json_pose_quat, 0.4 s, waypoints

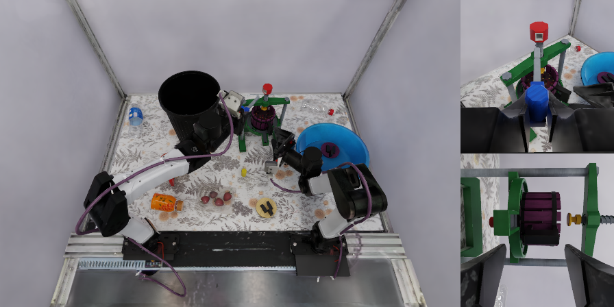R 372 -154 170, 67 74 -4, 5 1 100, 72. L 360 -31 331, 81 -58 -1, -58 -81 -1, 16. Camera -177 8 961, 51 1 -86, 1 -100 -1
{"right": {"position": [0.372, -0.154, 0.170], "rotation": [0.241, 0.271, 0.669, 0.648], "gripper": 0.072}, "left": {"position": [0.360, -0.031, 0.331], "rotation": [0.213, 0.677, -0.220, 0.669], "gripper": 0.016}}

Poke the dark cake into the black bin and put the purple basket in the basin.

{"right": {"position": [0.384, -0.146, 0.178], "rotation": [0.250, 0.262, 0.666, 0.652]}, "left": {"gripper": 0.000}}
